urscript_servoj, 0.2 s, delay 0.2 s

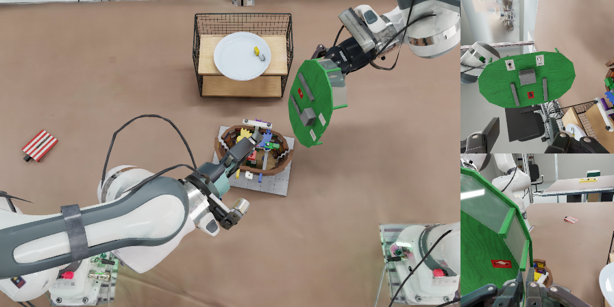R joints 18 1 0 -127 70 100 -119, 400 -142 341, -31 87 -37, 95 29 -11, 4. L joints -46 -26 -27 -146 114 155 -39, 209 -4 400, 69 -67 -25, -10 26 -96, 58. Camera -41 28 1065, 32 2 -95, -1 -100 -3
servoj([0.3166, 0.0092, -0.0035, -2.2133, 1.2265, 1.7500, -2.0831]) # right
rq_move(244) # right
servoj([-0.8032, -0.4534, -0.4777, -2.5408, 1.9960, 2.7011, -0.6864]) # left
rq_move(78) # left

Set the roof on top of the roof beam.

servoj([0.3827, -0.0134, 0.0625, -2.2611, 1.4519, 1.8409, -2.1815]) # right
rq_move(255) # right
